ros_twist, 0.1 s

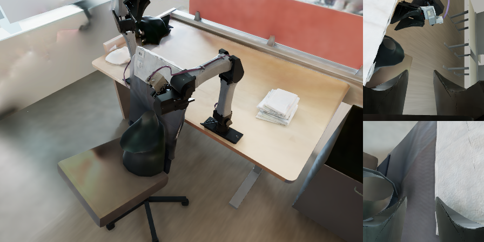R -215 -94 274, 20 92 -32, 91 -6 40, 39. L -92 134 521, -30 -90 -31, -58 -9 81, 35. Camera -783 -674 965, 53 44 -73, 63 -78 -1

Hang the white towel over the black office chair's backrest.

right_twist: {linear: {x: 0.000, y: 0.000, z: 0.000}, angular: {x: 0.00, y: 0.00, z: 0.00}}
right_gripper: {position: 0.040}
left_twist: {linear: {x: 0.000, y: 0.000, z: 0.000}, angular: {x: 0.00, y: 0.00, z: 0.00}}
left_gripper: {position: 0.035}
